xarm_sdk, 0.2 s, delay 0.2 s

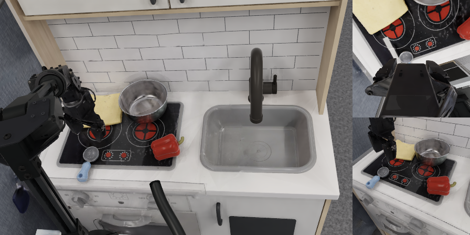R 271 96 158, -3 -2 -100, -33 -95 3, 56. Camera -195 -258 794, 61 20 -76, 15 -98 -15
arm.set_servo_cartesian([271.1, 95.9, 157.9, 178.3, 1.1, -19.0])
arm.set_gripper_position(850)

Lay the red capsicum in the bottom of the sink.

arm.set_servo_cartesian([272.6, 52.0, 167.6, 177.3, -3.7, -35.2])
